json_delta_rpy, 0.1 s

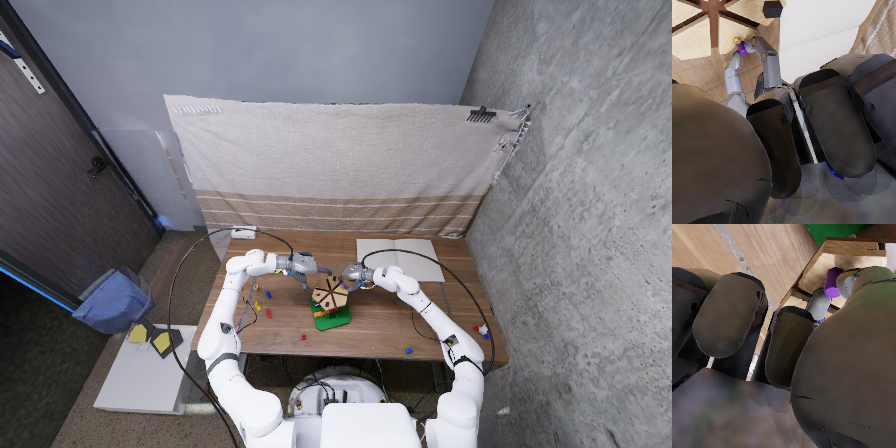R 582 7 190, -12 28 -95, -87 -49 -4, 8, tips -10 -158 230, -7 -170 230, 4 -138 136, 28 -137 128, 36 -151 114. L 555 129 298, 2 -25 -97, 56 -80 22, 92, tips -68 119 222, -69 224 220, -24 140 124, -1 144 121, 16 150 113. Camera -42 73 1317, 67 -2 -74, -2 -100 1

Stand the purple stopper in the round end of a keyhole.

{"right": {"position": {"x": -0.2, "y": 1.1, "z": -0.2}, "grip": 0.24}, "left": {"grip": 0.99}}
